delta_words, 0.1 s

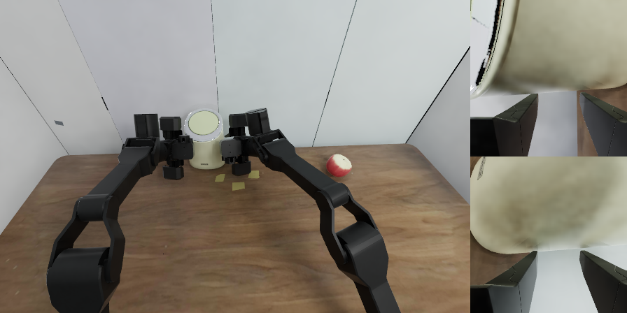R -27 494 577, -57 47 67, -5 -84 54, 37. L -173 493 566, 29 52 80, 0 84 -55, 38. Camera 574, -1 69 72, 100 1 0

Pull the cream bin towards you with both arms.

R left 9 up 3 near 2 ccw 1 open 1 L right 9 up 3 cw 1 tipright 1 open 1
